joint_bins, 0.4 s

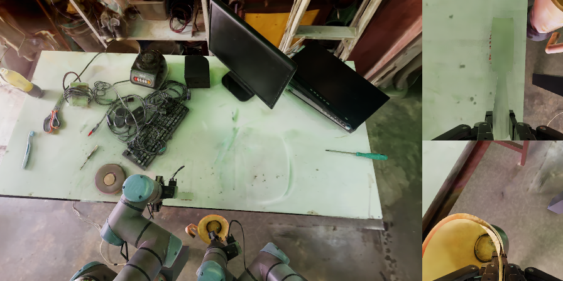R joints 139 -79 139 -154 -101 -68, 196 50 -5, 19 -6 -98, -88 -46 -14, 5. L joints 66 -95 140 -134 -89 -115, 363 295 51, 0 3 -100, -100 -2 0, 22. Camera 321 58 948, 31 5 -95, 6 -100 -3

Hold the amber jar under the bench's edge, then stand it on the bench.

128 114 124 146 128 128 0 132 136 130 118 128 132 0
